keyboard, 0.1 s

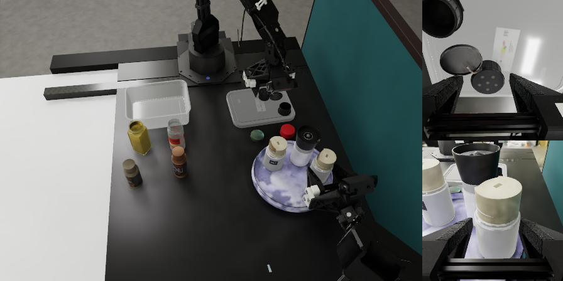R 287 750 457, -23 13 96, 97 0 24, 58. L 175 782 765, 0 100 0, -98 0 -20, 58. Camera 815, 0 81 59, 100 0 0

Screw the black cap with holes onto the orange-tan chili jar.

R> r4 s12
